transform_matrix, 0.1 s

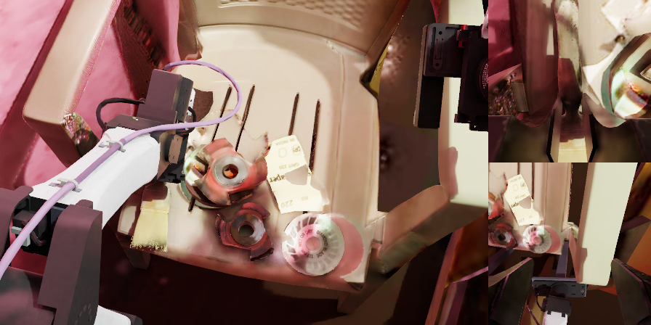R 279 -223 322, 48 2 -88, 2 -100 -1, 87. L 296 165 28, 36 14 -92, -5 -98 -17, 22. Camera 13 1 801, 37 3 -93, 7 -100 0
right matrix: 0.877 0.018 0.481 0.279 0.012 -1.000 0.016 -0.223 0.481 -0.009 -0.877 0.322; gripper: 0.087
left matrix: 0.932 -0.053 0.358 0.296 -0.108 -0.985 0.137 0.165 0.346 -0.166 -0.924 0.028; gripper: 0.022

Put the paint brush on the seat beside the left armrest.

left matrix: 0.917 -0.064 0.394 0.303 -0.131 -0.980 0.147 0.170 0.377 -0.186 -0.907 0.033; gripper: 0.040
